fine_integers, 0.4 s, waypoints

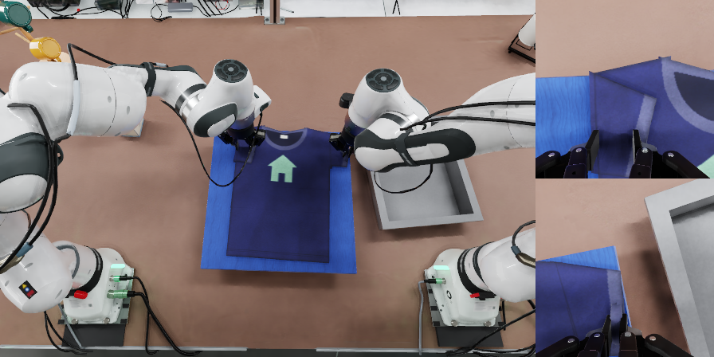R 345 -211 109, 0 0 -100, -19 -98 0, 12. L 368 103 110, 0 0 -100, -8 -100 0, 39. Camera -101 11 1037, 37 2 -93, 1 -100 -2
34543,-21065,10906,-31255,3014,-45,1176,36800,10332,10980,-31379,1214,-65,3926

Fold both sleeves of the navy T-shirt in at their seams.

34608,-20694,15630,-31321,2911,-64,4,36519,10483,10655,-31352,1206,14,3920
